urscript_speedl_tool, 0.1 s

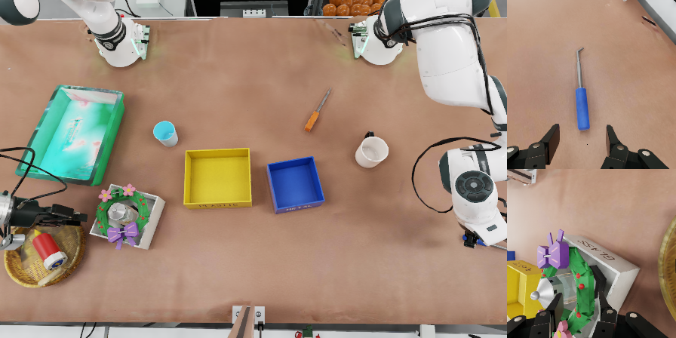R -523 886 147, 66 75 -2, -75 64 -17, 44. L 657 945 114, 52 83 -20, -40 3 -92, 55. Camera 1039, -1 95 32, 100 1 0

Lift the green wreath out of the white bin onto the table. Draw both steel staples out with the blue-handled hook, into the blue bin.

speedl(in_tool([0.000, 0.000, 0.000, 0.00, 0.00, 0.00]), a=5) # right
rq_move(129) # right
speedl(in_tool([-0.003, 0.006, 0.045, 0.00, 0.08, -0.11]), a=5) # left
rq_move(94) # left
